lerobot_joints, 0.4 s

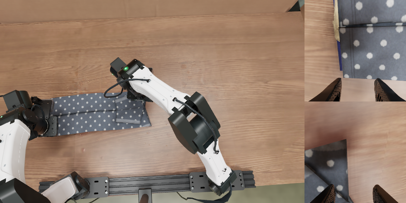R joints 41 129 104 -71 9 51, 339 -2 48, 9 -18 -98, -17 -97 17, 39. L joints 24 79 48 -51 -4 24, 218 361 75, 12 11 -99, 3 -99 -11, 38. Camera 68 -11 828, 30 -2 -95, -5 -100 0
{"right_j1.pos": 40.7, "right_j2.pos": 129.1, "right_j3.pos": 103.9, "right_j4.pos": -70.6, "right_j5.pos": 9.3, "right_j6.pos": 51.1, "right_grip.pos": 42, "left_j1.pos": 24.2, "left_j2.pos": 78.7, "left_j3.pos": 47.6, "left_j4.pos": -50.7, "left_j5.pos": -4.2, "left_j6.pos": 23.5, "left_grip.pos": 41}

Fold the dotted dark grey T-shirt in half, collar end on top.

{"right_j1.pos": 30.0, "right_j2.pos": 99.2, "right_j3.pos": 75.8, "right_j4.pos": -63.5, "right_j5.pos": -1.7, "right_j6.pos": 24.7, "right_grip.pos": 43, "left_j1.pos": -8.3, "left_j2.pos": 73.6, "left_j3.pos": 47.8, "left_j4.pos": -56.1, "left_j5.pos": -12.8, "left_j6.pos": -14.1, "left_grip.pos": 43}
